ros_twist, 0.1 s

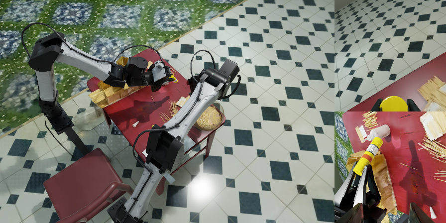R 467 -97 219, 11 71 -69, -27 -65 -71, 39. L 472 29 165, 89 -28 -34, -40 -85 -34, 18. Camera 46 -456 909, 34 41 -84, 77 -64 0

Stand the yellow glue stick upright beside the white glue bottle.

right_twist: {linear: {x: 0.005, y: -0.006, z: 0.006}, angular: {x: 0.00, y: 0.00, z: 0.00}}
right_gripper: {position: 0.040}
left_twist: {linear: {x: 0.099, y: 0.069, z: -0.092}, angular: {x: -0.38, y: 1.00, z: 0.48}}
left_gripper: {position: 0.005}
